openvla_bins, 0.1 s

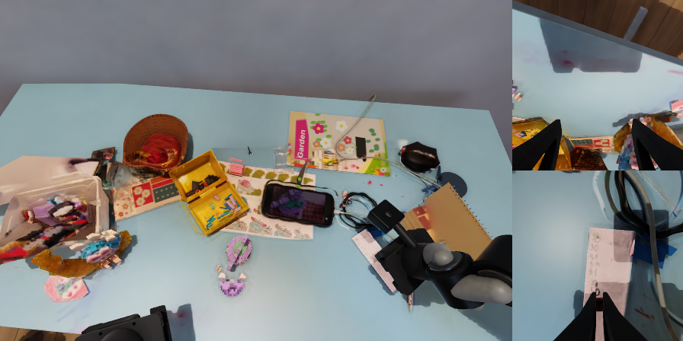R 247 170 558, -21 23 95, 81 -51 30, 5. L -173 238 434, -10 17 98, -96 23 -14, 57. Camera 597, 1 -49 -87

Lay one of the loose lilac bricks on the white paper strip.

127 129 129 128 128 128 4 128 128 128 128 128 128 166
